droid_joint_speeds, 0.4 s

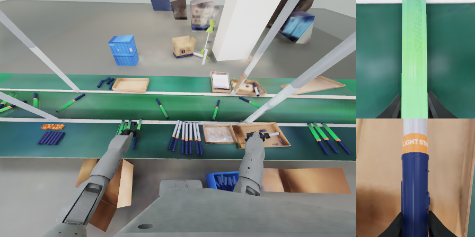R joints -4 -2 -34 81 -50 -29 -48, 478 -596 98, 29 -47 -83, -95 -20 -22, 26. L joints 3 33 -14 -69 35 40 1, 562 438 25, 48 0 -88, -1 -100 0, 26. Torso joints -125. Base. Head 0 57. Camera 158 59 914, 54 -1 -84, 0 -100 2

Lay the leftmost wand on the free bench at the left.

[-0.32, -0.04, -0.15, -0.64, 0.24, 0.35, 0.01, 0.89, 0.01, 0.01, -0.03, 0.01, 0.03, -0.05, -0.02, 0.54, 0.000, 0.000, 0.000, 0.000, 0.00, 0.00]
